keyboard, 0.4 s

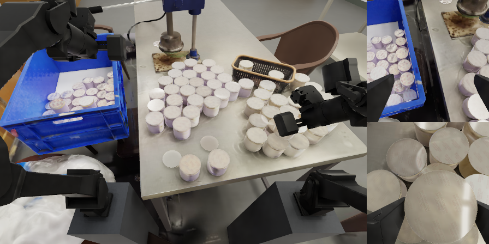R 333 440 350, -13 88 45, 96 0 28, 68. L -247 283 492, -1 67 75, 100 1 1, 86. Camera 552, -1 77 63, 100 1 0

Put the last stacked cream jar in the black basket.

R> x13
